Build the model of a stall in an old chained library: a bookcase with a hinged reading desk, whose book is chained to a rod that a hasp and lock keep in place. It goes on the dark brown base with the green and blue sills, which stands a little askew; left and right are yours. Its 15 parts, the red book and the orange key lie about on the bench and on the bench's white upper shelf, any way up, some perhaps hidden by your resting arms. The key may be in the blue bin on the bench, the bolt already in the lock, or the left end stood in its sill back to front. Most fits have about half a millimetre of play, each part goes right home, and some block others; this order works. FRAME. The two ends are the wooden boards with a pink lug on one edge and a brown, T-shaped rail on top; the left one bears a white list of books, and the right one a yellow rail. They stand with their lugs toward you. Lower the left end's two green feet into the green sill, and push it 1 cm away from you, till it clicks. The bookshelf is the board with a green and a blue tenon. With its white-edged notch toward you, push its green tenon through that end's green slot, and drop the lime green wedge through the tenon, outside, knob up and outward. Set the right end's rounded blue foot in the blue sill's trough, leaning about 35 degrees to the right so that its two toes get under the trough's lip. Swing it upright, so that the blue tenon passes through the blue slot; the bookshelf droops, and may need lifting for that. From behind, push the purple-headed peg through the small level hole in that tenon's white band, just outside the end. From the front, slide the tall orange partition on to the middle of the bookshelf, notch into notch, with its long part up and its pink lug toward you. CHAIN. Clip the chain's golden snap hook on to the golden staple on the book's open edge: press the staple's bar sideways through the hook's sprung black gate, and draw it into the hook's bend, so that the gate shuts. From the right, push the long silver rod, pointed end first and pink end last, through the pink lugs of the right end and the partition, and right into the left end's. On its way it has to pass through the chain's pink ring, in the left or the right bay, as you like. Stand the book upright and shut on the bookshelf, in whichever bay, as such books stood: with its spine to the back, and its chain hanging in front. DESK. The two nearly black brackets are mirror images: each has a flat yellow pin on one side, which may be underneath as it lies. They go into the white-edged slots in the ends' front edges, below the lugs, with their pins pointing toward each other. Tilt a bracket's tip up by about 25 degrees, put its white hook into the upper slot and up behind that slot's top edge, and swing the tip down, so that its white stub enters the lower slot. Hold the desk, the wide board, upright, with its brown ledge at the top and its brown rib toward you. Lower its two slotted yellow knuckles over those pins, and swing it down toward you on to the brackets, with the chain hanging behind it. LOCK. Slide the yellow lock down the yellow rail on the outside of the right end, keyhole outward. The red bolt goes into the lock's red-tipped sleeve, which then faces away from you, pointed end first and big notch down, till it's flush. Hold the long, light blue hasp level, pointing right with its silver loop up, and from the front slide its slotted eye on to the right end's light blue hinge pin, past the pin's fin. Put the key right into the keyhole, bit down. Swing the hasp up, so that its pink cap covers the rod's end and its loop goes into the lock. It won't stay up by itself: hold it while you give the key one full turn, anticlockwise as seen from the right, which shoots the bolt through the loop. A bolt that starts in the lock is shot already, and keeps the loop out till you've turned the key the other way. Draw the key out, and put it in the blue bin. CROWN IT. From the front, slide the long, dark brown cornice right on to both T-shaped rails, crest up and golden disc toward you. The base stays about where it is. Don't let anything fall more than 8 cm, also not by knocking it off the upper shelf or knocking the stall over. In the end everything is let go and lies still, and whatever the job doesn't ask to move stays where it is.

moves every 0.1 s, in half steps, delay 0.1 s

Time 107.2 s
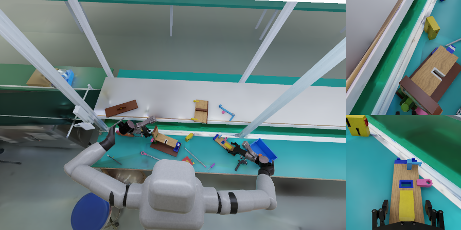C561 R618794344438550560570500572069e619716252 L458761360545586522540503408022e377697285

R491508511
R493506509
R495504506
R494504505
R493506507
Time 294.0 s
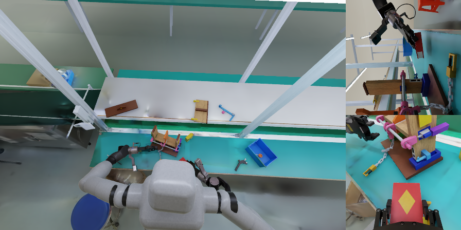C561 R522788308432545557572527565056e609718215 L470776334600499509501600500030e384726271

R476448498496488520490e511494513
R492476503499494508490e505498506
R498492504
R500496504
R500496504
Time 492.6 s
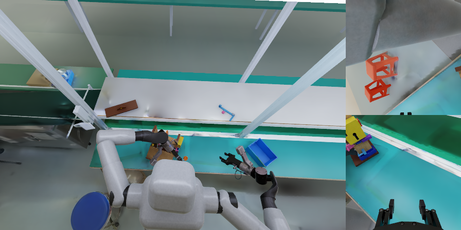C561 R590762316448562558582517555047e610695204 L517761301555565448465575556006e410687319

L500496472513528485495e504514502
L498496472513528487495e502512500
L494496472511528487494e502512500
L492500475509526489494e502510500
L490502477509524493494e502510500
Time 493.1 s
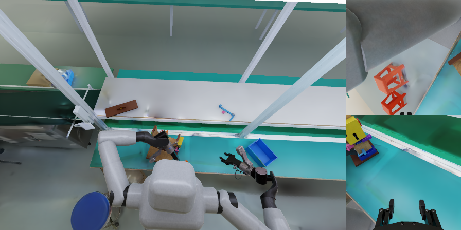C561 R590762316448562558582517555047e610695204 L515761296549566443491569572006e410690319

L490502481507522493494e502510500
L490500481507520493494e502508500
L489502485508518495494e502508500
L491500487506516497494e502508500
L491502489504512498494e502506500
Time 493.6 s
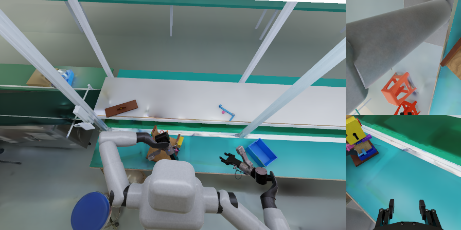C561 R590762316448562558582517555047e610695204 L512762293542569441508562578006e410692319

L493502489502510498494e502504500
L495502492502508500494e502504500
L497500494e502504500
L501498494e500502500
L501498494
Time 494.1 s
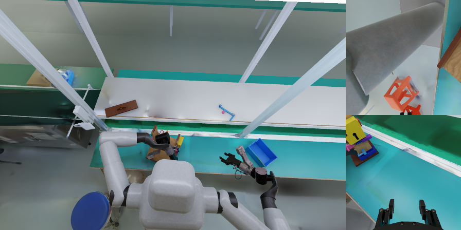C561 R590762316448562558582517555047e610695204 L510763292538570440513560579006e411693319

L499498494
L499498494
hold
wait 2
R498500500500500502478
R498500498500500502478
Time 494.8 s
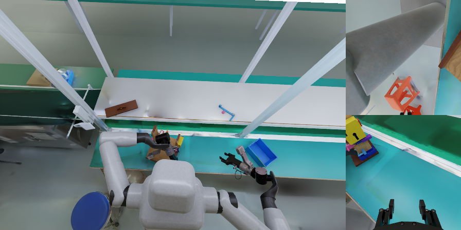C561 R590762316448562558582518555043e610695204 L510763291538570440513560579006e411693319

R498500498500500500486e492520495
Re492520495
R498496504
hold
hold
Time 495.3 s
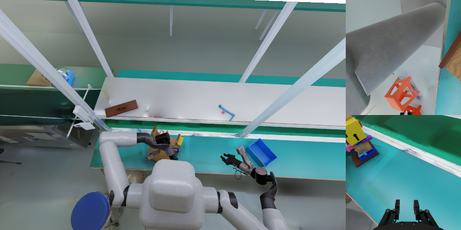C561 R590761316448562558582518555026e609697203 L510763291538570440513560579006e411693319

hold
R492502499498498502500e500506502
R468506499499494508500e503514506
R438510499500488518500e505522514
R407508498498482526500e508530523
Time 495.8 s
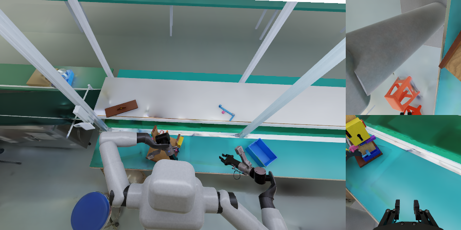C561 R585763316443560556579522557026e610699204 L510763291538570440513560579006e411693319

R387506494497478530500e511536529
R373500489497472532500e511540535
R364492480495468535500e514540541
R367484471495466535500e514536545
R374480463495466533500e514532547
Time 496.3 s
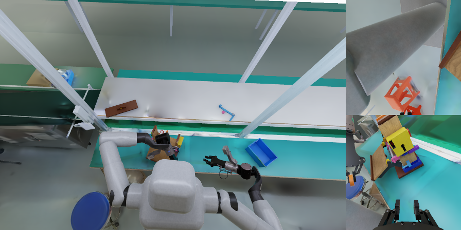C561 R554763311417542537554545571026e612707212 L510763291538570440513560579006e411693319

R388476460495466531500e512528547
R404474454494468527500e512524545
R424476456494472521500e510518541
R440480459495474516500e509514535
R459484469497480512500e506510528
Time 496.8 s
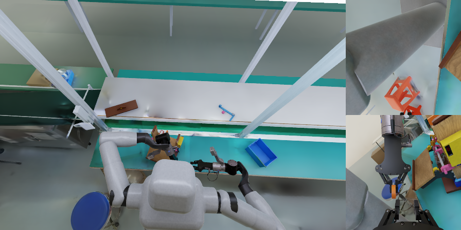C561 R529758300403521509520559578026e615713222 L510763291538570440513560579006e411693319

R477490484499490506500e503504516
R492496495e503502508
hold
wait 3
R482504500e494514503
R446510499e484534505
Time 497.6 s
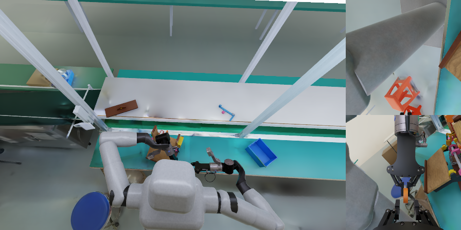C561 R525756296402517503513560579026e616714226 L510763291538570440513560579006e411693319

R436506498e481540508
R464498499e488522505
R490498501
hold
hold
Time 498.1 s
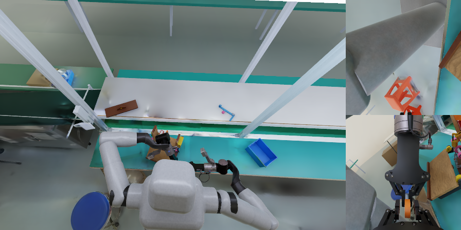C561 R516757296401517503512560579026e613719227 L510763291538570440513560579006e411693319

hold
R498502500500500500474
R494502501500500500474
R496502500500500500486
R498500500500500500492
R498500500500500500492
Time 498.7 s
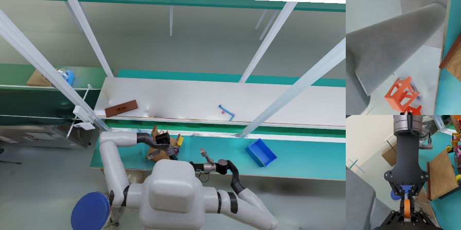C561 R515758296402517503513560579009e613720227 L510763291538570440513560579006e411693319

R498500500500500502492
hold
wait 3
L502500500500500500520
L500500500500500500520
L498500500500500500515
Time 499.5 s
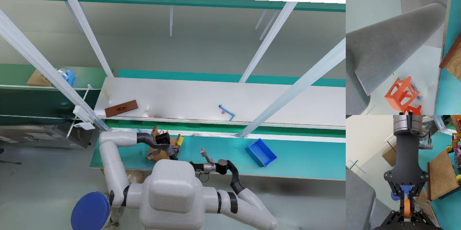C561 R515758296401517503512561579009e613720227 L510763291538570440513560579015e411693319

Le502490502
L496502500e502490502
L496502502
hold
hold
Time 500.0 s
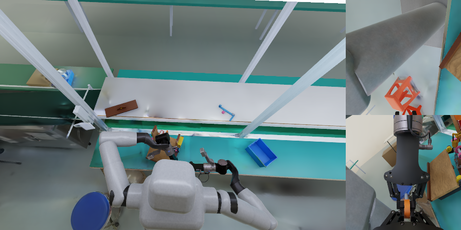C561 R515758296401516503512560579009e613720227 L510763291538570440513560579024e411692319

hold
hold
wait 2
L497492506
L491484515
L488482521
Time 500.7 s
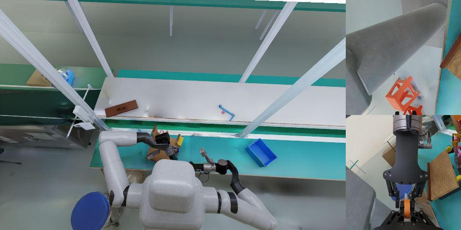C561 R515758296401516503512560579009e613720227 L510761291538570439514561578024e411691320

L490484521e496468500
L490482521e498464500
L488482523
L488480523
L488484521
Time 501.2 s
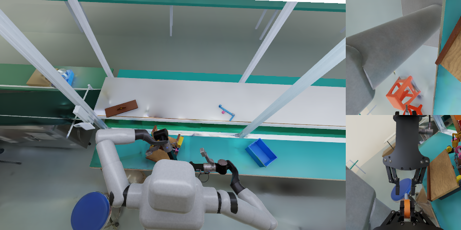C561 R515758296401516503512560579009e613720227 L507756296538570439514561578024e410684319

L493492513
L497498506e502488500
L498500504e502490502
L498502504
hold
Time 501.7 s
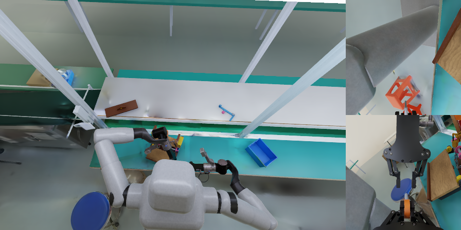C561 R515758296401516503512560579009e613720227 L506755298538570439513561578024e409682319

hold
R511500509e505498508
R533500529e510496521
R539502535e512494525
R524502522e507496513
R506500505
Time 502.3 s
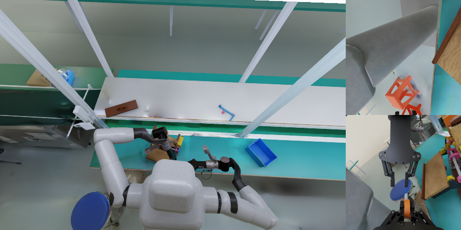C561 R520758301401516503512560579009e614720230 L506755298538570440513560579024e409682319

hold
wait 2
R505504512504502500492e498504502
R512510541516510501492e488520501
R521516576532518503492e474542502
R527520600547524504492e460558507
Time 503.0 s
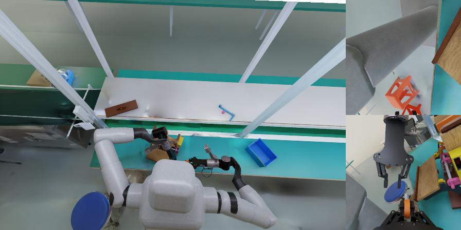C561 R523759307402515509516553583009e612723231 L506755298538570440513560579024e409682319

R527520608552526503492e453566514
R523518602553524505492e446568521
R514516591549520504492e444564527
R504516574542516502492e446554529
R499510554532512503492e456542526
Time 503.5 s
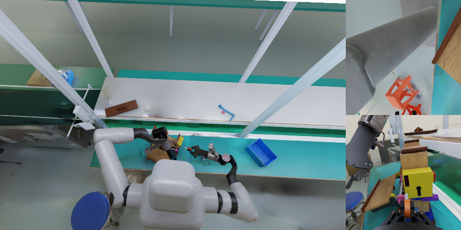C561 R528764332406503533533511594009e601737234 L506755298538570440513560579024e409682319

R497506532518506502492e471526519
R497502512508502501492e489510509
hold
hold
hold
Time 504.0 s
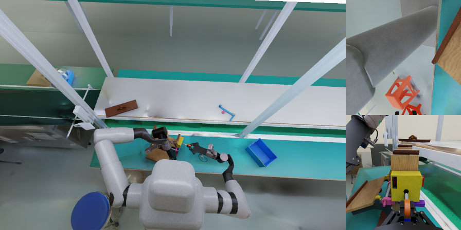C561 R528765337407497536536500593009e595743238 L506755298538570440513560579024e409682319

hold
R496502502
R492500503
R490500503498498500492
R490500503e513492511
R492498503e517490511
R494502501
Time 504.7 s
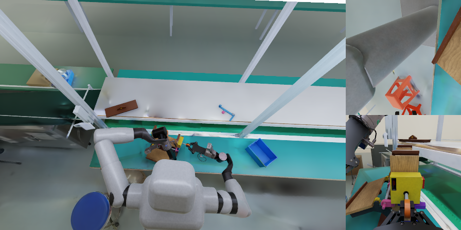C561 R526765338407497536536501593009e596742239 L506755298538570440513560579024e409682319

R492500503
R492500503
R492500503
R492500503
R494500503e510494505
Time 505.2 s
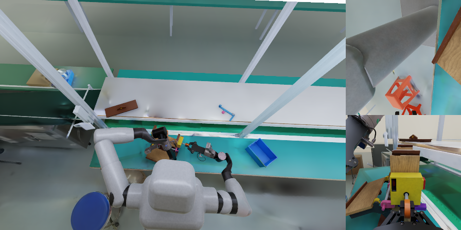C561 R525765339407497536536500593009e597742240 L506755298538570440513560579024e409682319

R494500503e510492505
R496502500
R496502502
R496502502
R494500503
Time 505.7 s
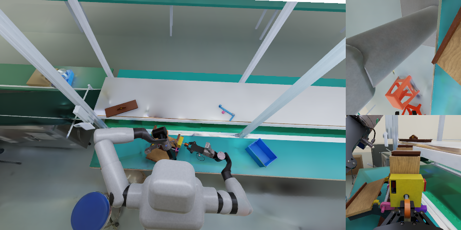C561 R523765339407497536536500593009e598742241 L506755298538570440513560579024e409682319

R494500503
R494500503
R494500501
R494500501
R494500503
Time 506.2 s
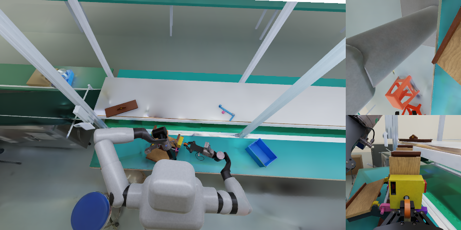C561 R522765340407498536536500593009e597742242 L506755298538570440513560579024e409682319

R492500503
R492500503
R494500501
hold
hold
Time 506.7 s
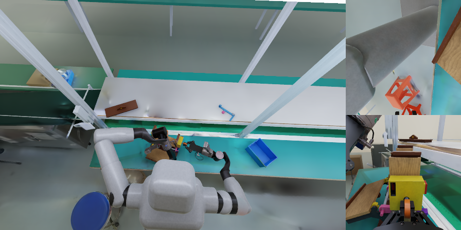C561 R521765340407498536536500593009e597742242 L506755298538570440513560579024e409682319

hold
hold
R500500500500500500520
R500500500500500500520
R500500500500500500515
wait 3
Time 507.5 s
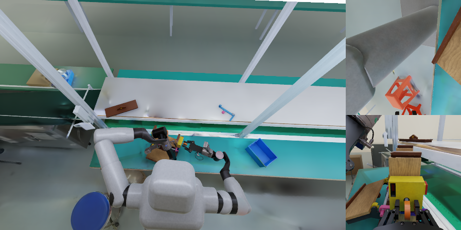C561 R521765340407498536536500593027e597742242 L506755298538570440513560579024e409682319

R518500494e507494493
R549502482e521482482
R560504479e524478480
R535506489e513488487
R512502497
R504500500
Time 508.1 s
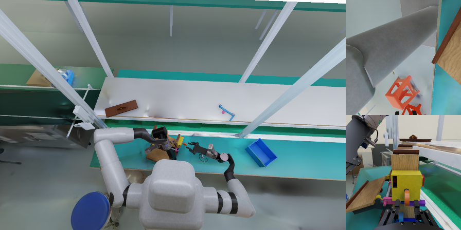C561 R528765337407497536536500593027e600740240 L506755298538570440513560579024e409682319

hold
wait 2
R502500500500500500524
R502500500500500500524
R502500500500500500515
hold
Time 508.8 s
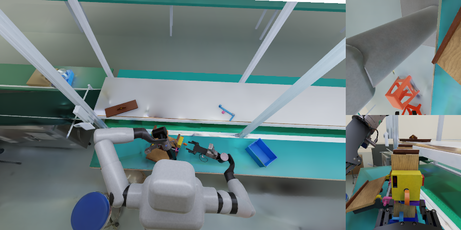C561 R529765337407497536536500593049e600739239 L506755298538570440513560579024e409682319

hold
hold
R502502502504500496500e504498502
R504506502511498485500e512490505
R506510503522494472500e523480510
R508510505533492461500e532472517
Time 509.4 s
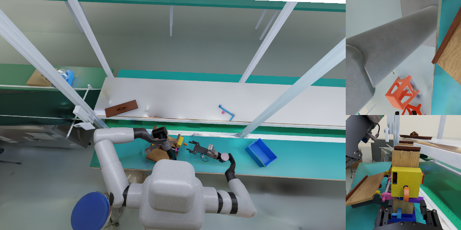C561 R530767337406503535535492593050e602738240 L506755298538570440513560579024e409682319

R512510505540488454500e540464519
R516506501546482452500e542456520
R522502498550478451500e544450520
R522496494548476454500e542448518
R521494490547474458500e537448515
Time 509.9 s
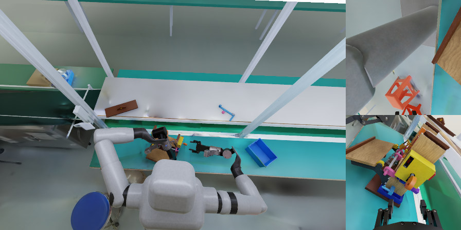C561 R535769337409530529508445583050e611728244 L506755298538570440513560579024e409682319

R519492484541472464500e531450513
R517496482531474469500e525456512
R513496485524480478500e519466508
R507496491515488489500e510480505
R502498496504494496500e504492504
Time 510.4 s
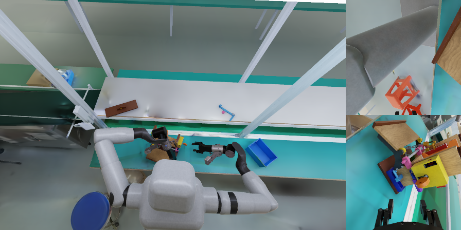C561 R540768334415547522475425561050e618717247 L506755298538570440513560579024e409682319

hold
hold
hold
hold
R498502502e500500500
R499504506504502500500e500500500
